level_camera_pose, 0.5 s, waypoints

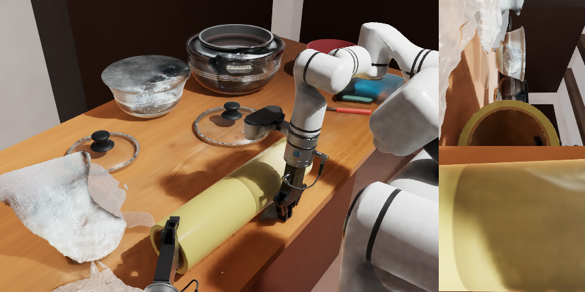R 138 616 671, -9 100 -2, 67 7 74, 13. L -81 535 552, 5 0 100, 0 -100 0, 16. Camera 630, 0 55 83, 100 0 0
R534654418491600498567507574013 L480634388505500600500400500016

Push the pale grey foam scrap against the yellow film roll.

R534654419491600498567507574012 L479634388504500600500400500000
